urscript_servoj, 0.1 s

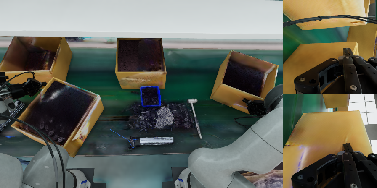R joints -44 45 -27 -110 83 73 -60, 418 -658 122, 76 65 -12, 14 2 99, 0. L joints 68 16 -26 -133 -72 121 -121, 502 504 162, 64 -60 -47, 27 -40 88, 0. Camera -8 -11 942, 50 -4 -87, -2 -100 3
servoj([-0.7682, 0.7883, -0.4788, -1.9129, 1.4429, 1.2675, -1.0503]) # right
rq_move(255) # right
servoj([1.1871, 0.2789, -0.4531, -2.3153, -1.2593, 2.1129, -2.1175]) # left
rq_move(254) # left

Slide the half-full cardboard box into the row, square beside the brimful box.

servoj([-0.7956, 0.7901, -0.4870, -1.9369, 1.4536, 1.2423, -0.9233]) # right
rq_move(254) # right
servoj([1.2239, 0.3069, -0.4415, -2.2999, -1.2467, 2.0586, -1.9440]) # left
rq_move(255) # left
